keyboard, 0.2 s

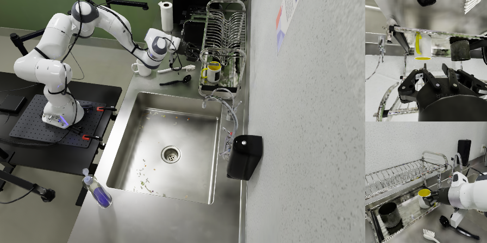R 111 1008 1175, 90 44 -2, 2 0 100, 55. Camera 1194, 0 82 57, 100 0 0

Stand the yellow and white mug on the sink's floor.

> d1 x1
